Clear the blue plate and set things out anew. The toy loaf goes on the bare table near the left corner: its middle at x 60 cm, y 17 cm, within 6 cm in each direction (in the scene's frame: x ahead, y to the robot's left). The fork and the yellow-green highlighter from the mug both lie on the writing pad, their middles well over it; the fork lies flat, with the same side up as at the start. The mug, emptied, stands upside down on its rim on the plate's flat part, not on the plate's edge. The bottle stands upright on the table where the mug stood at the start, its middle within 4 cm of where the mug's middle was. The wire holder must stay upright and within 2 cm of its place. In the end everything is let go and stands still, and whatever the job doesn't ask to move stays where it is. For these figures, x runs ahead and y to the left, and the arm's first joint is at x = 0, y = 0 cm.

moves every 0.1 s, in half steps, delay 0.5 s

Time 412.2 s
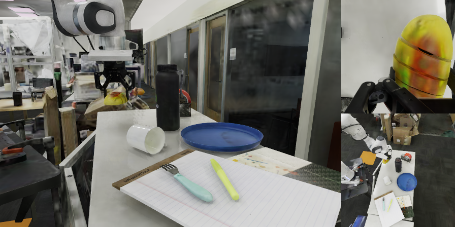C512 R450540469499600509400499497074e411391394

R502524564495492498490
R502528569495492498490
R503530571495492498490
R505532579495492498490
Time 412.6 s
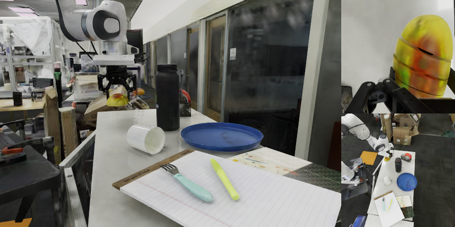C512 R449543479499600509400499495074e414396400

R505528563495494498490
R507540549493494497490
R507548534493494497490
R509552524493494497490
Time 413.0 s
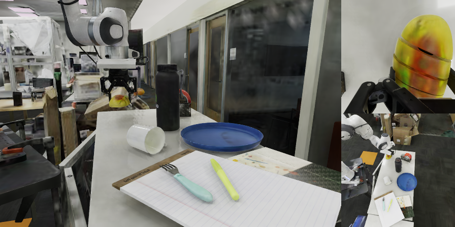C512 R448546492498600510400499492074e417402407

R509548519495496498490
R508534512495496498490
R508528506495496496490
R509522500495496496490
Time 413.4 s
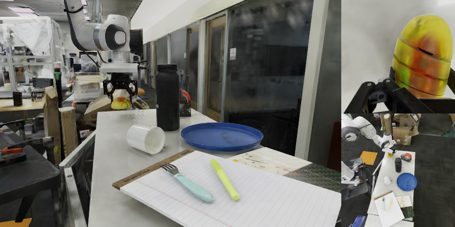C512 R447551502498600509400499491074e419408413

R508522497495496496490
R506516496495496496490
R506514496495496496490
R506512496496496494490
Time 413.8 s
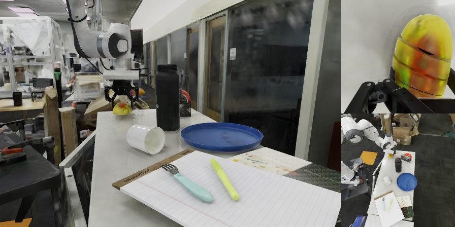C512 R447557505497600509401498490074e420414417

R506512496498496495490
R504512495498498495490
R504510495
R506510496
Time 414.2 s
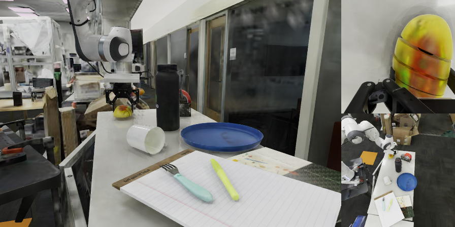C512 R447560505497600508401498490074e421416418

R505508498498496495515
R505510498498496495515
R505510498500496496515
R506510496500496496509
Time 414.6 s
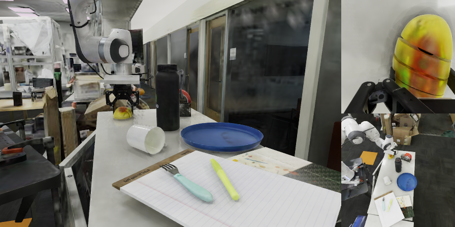C512 R447561505497600507400498490074e421417419

R506506496
R506504496
R503502497
R503502497
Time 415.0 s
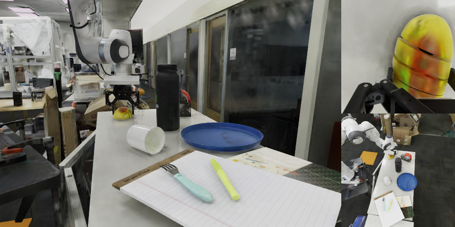C512 R447562505497600507400498490088e421417420

R503502497
R502502496
hold
hold
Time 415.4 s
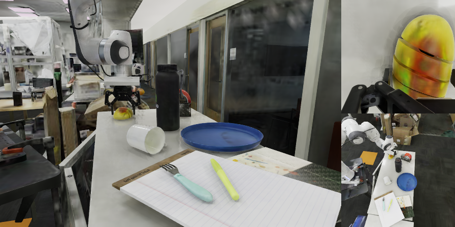C512 R447562505498600507401499490089e421418420

hold
hold
hold
hold
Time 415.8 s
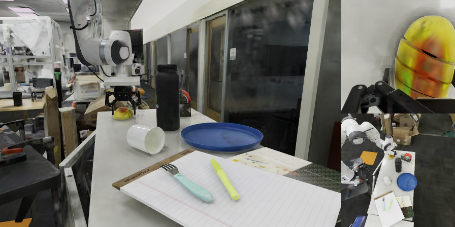C512 R448563505499600507401500489089e421418420

R499484497
R499468497
R499426493497500501500
R499386487496498500500
R499384453490494498500
R501396419482488496500
R499418394477484497500
R495446408481486498500
R496464404481482498500
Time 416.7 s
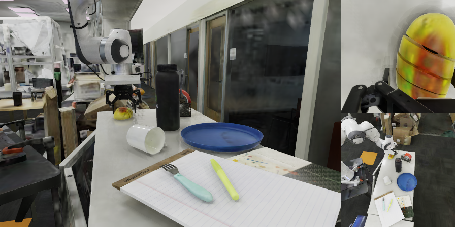C512 R449558506501600508401501488089e420415418

R500474397478480495500
R505476386476476494500
R505476404478480495500
R506472402478480495500
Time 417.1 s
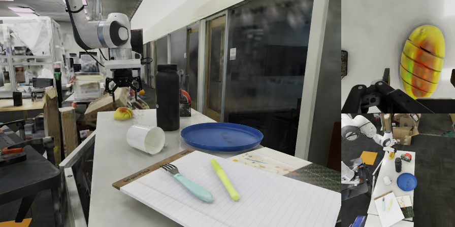C512 R451546498504600501401504485089e416406413

R508470398477478492500
R510470389475476491500
R507472405479480493500
R506470402478480495500
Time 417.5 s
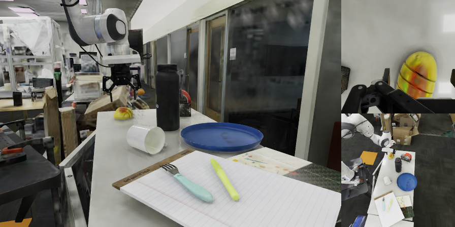C512 R452545486507599493403506477089e413401409

R508468398476478494500
R509468390475476491500
R507470409479480493500
R506470407479480493500
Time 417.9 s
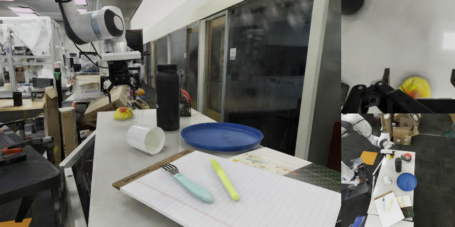C512 R454543474513598485405507469089e411397406

R509470401476480494500
R513468392475478493500
R509470410479480493500
R511472411477480492500
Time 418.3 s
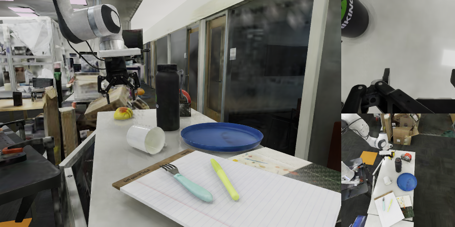C512 R456542461518596477408508461089e408394403

R515472406475478491500
R521474398474478490500
R518476416479482493500
R522478416477482492500
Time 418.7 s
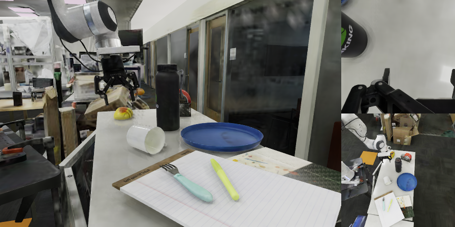C512 R458541449524592470412508453089e405391400

R529480414475480491500
R533484410474480490500
R530484423479484493500
R529486434482486492500
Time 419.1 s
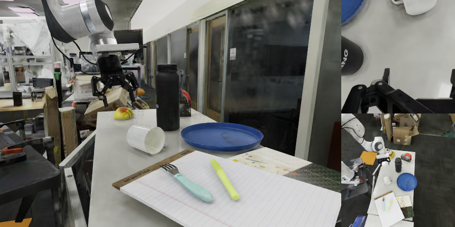C512 R461540437531588464417507445089e404389398

R529488445484488493500
R528488451484490491500
R525490459486492492500
R522492466487494494500
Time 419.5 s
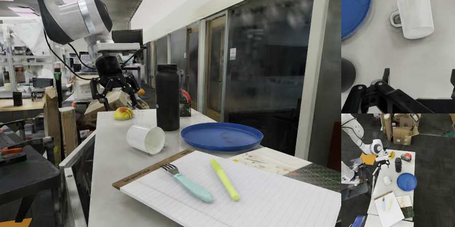C512 R465540427537583459422504437089e404388396

R517496471489496495500
R514496478491498496500
R514498478491498496500
R516498479491498496500
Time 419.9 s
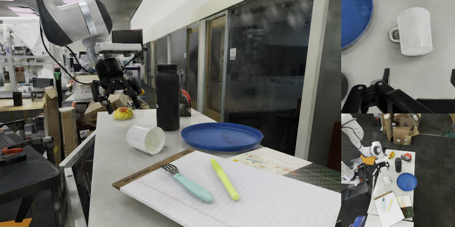C512 R469540419543579457427502432089e404388396

R519498478491498496500
R519498478491498496500
R516498483493498497500
R512496488493500497500
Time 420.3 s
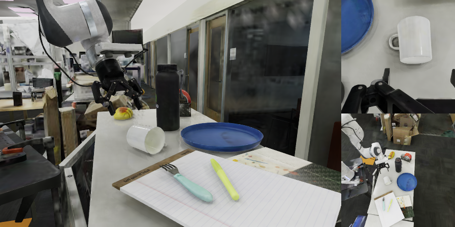C512 R471540416545577456429501430089e405389396

R510494491495500498500
R510494493
R510494493
R510494493
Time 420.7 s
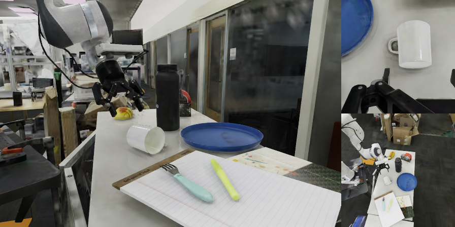C512 R472541414547576455430501429089e406389396

R509494495
R507496499
R506498501
hold
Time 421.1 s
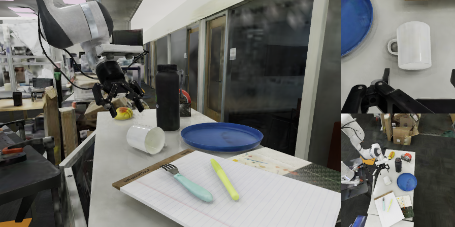C512 R472541414547576454430500428089e406389396

hold
hold
hold
hold
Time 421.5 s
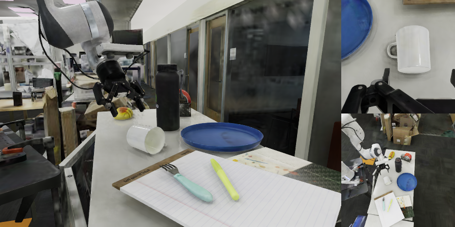C512 R473540413548574453430500429089e406389396

hold
hold
hold
R504510495
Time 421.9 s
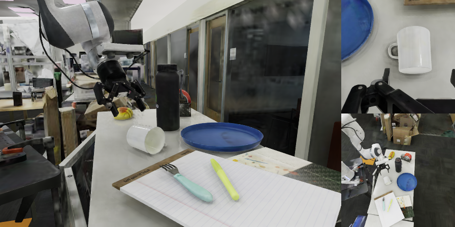C512 R473540413548574453430500429089e406389396

R509520491
R514530484500498500500
R516536483
R519540482
R517542486
R516544488
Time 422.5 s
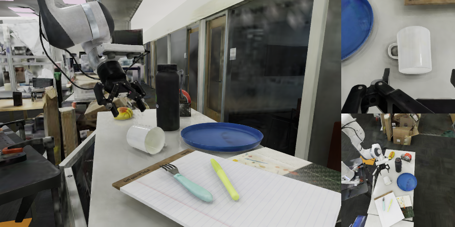C512 R474541412548574453430499428089e407390396

R516544489506502501500
R516544489506502501500
R516544488506502501500
R516544488506502501500
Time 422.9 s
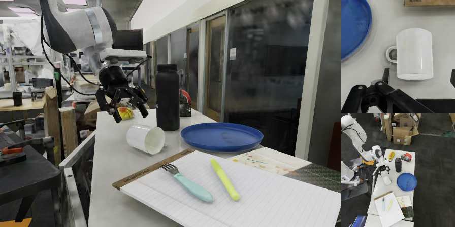C512 R476545409549573452431498427089e411392398

R516544488506502501500
R511534494506502501500
R505524498506504501500
R501514503506502501500
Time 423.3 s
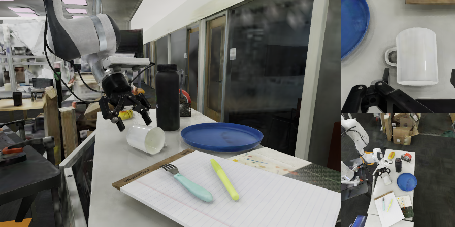C512 R479549407549573452432498427089e414395399

R500508504506502501500
R498504505506502501460
R496502505506502501460
R497500503504502500460
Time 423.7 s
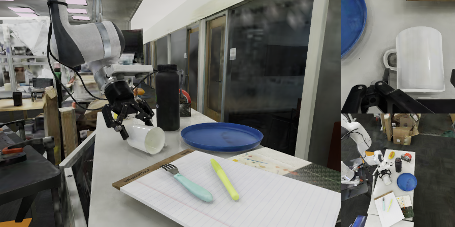C512 R481555405549573452432498427089e418399400

R497498501502502501460
R497498503502500501460
R496498500502500501460
R496484500502500501460
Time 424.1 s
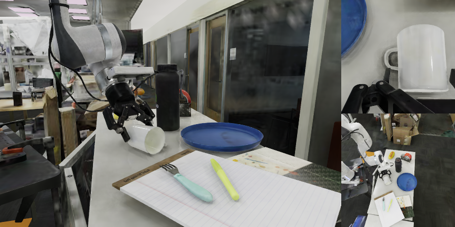C512 R481555405549574453431499427076e419400401

R496470500
R496442500
R494416499
R488414497
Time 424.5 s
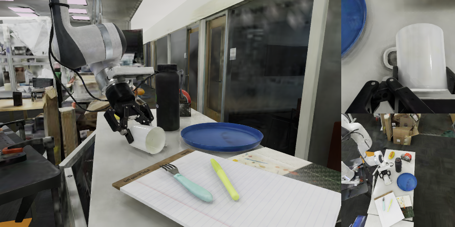C512 R481555405548574453431499428067e419400401

R485420494
R483444490
R480464487
R480478487496500505490
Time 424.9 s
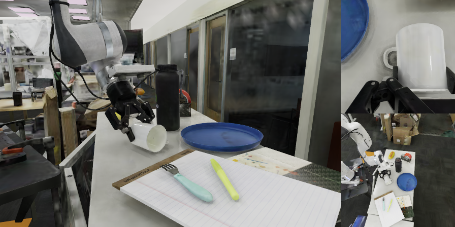C512 R483552406549574454431501428067e417397399

R482486487496502505490
R485486489496502505490
R487486490
R490486493
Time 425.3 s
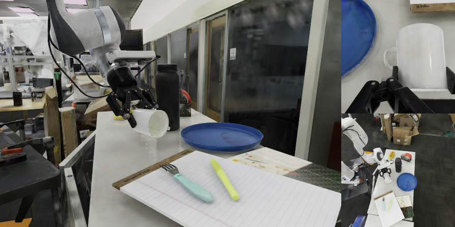C512 R483544407550574455431503427067e412393396

R493486495
R495490496
R499494497
hold
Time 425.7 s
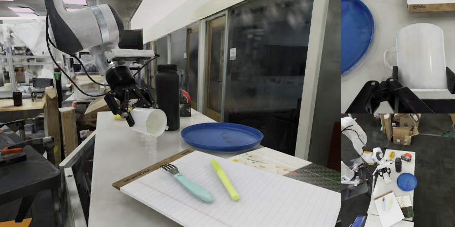C512 R482544406548575455431501428067e411392395

hold
hold
hold
R501504503
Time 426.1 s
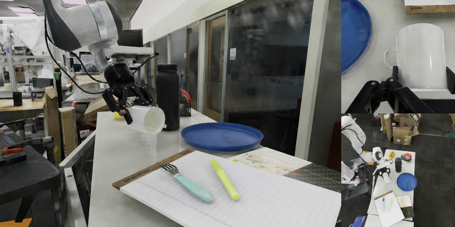C512 R481542406548575454431500428067e410391394

R502504501
R502504501
R502504501
R502504501
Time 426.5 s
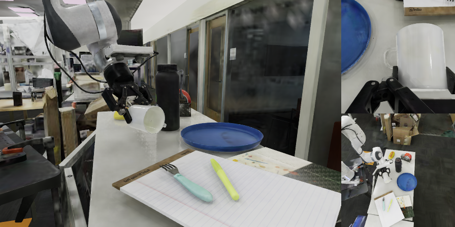C512 R481542405548574453431500428067e410391394

R502504501
R502504501
R502504501
R502504501
R502504501
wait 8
R507498499505502502490
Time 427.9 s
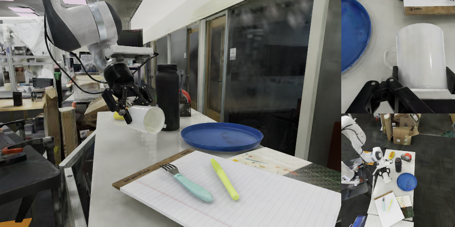C512 R481542406548574453431499428067e410391394

R513494499509502504490
R531488499522508510490
R547484499534510517490
R561476496542512523490
R570466494549512524490
R572464499550512525490
R571464503551510523490
R568468510549508522490
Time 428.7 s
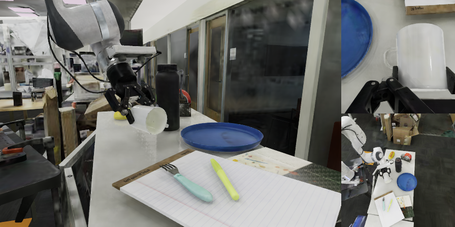C512 R484542406544579457427503431067e411391392

R565470516550508520490
R565476520550508520490
R568482524551508518490
R572490525549508517490
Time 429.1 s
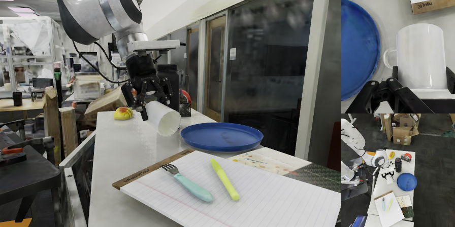C512 R494539405529592474419508441067e414390384

R572496525548508519490
R572500530550510520490
R572502534550510520490
R573504539552510521490
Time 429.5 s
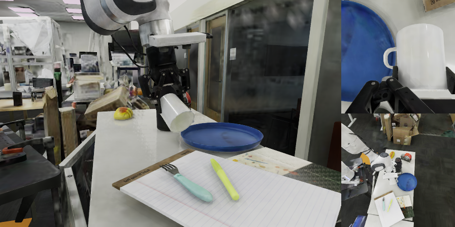C512 R503535407516599497413512452067e418391375

R574506541552510521490
R574508546552510521490
R575510548552512521490
R575512553555512520490
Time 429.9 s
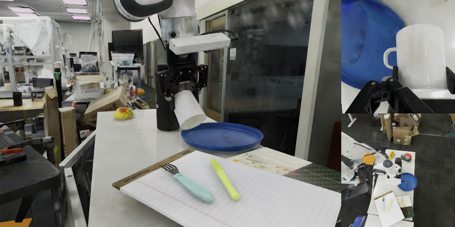C512 R512533410506598520408513463067e424396365

R574514555555514520490
R574516555555514520490
R574518555555514518490
R565532546546510514490
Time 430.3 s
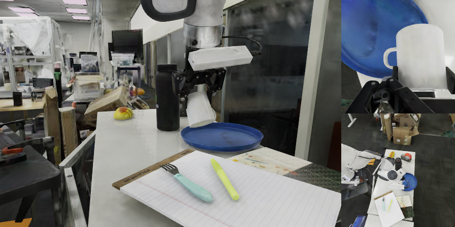C512 R520534416497591542404509474067e433406354

R554540537537508510490
R542544528528506506490
R532534521521502503490
R523528512514500498490
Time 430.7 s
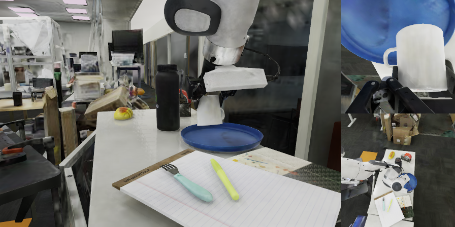C512 R528536423492577564401502484067e441420347

R516522507509498495490
R511520505504498495490
R509514504502496495490
R508512501502496495490
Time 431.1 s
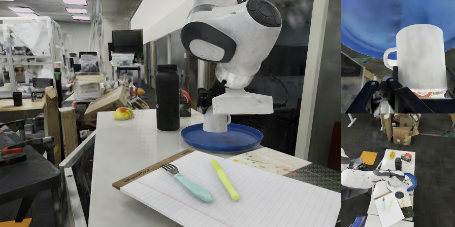C512 R534542428491566575401497490067e446433344

R506514501501496494490
R504514500501496494490
R503516499501496494490
R503516497501496494490
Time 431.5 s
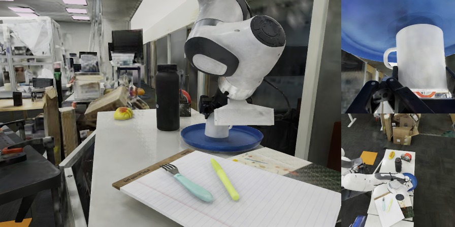C512 R535545429491563577400497491067e447438343

R503516497500496496490
R506516496500496496522
R504514495498496495522
R503512497498496495522
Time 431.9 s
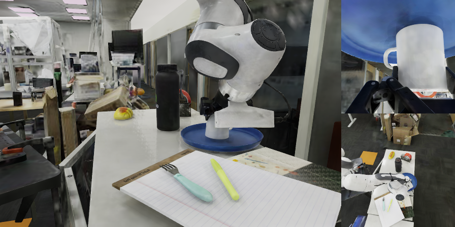C512 R535546429491563577400497491067e448439343

R502510496498496495515
R502510495498496495506
R502510495498496495500
R502510495498496495500
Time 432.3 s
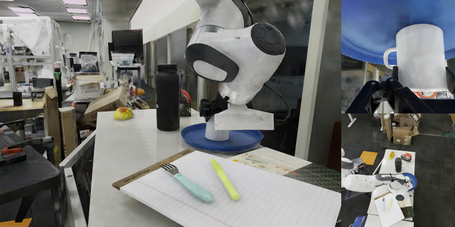C512 R536547429491562578400497491073e448440343

R502508496
R501504498
hold
hold
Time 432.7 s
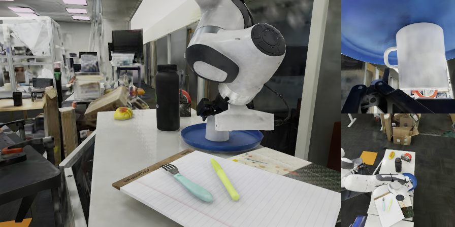C512 R536547429491562578400498490089e448441344

hold
hold
R496488494
R497478488
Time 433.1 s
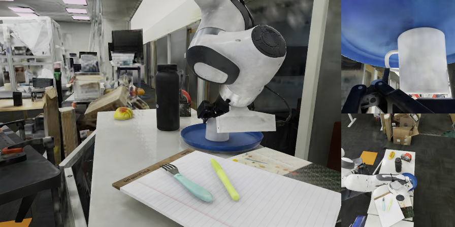C512 R536549429492563577401500489089e448441344

R497448472
R498420455
R495390441
R491372432
R483380435
R477396444
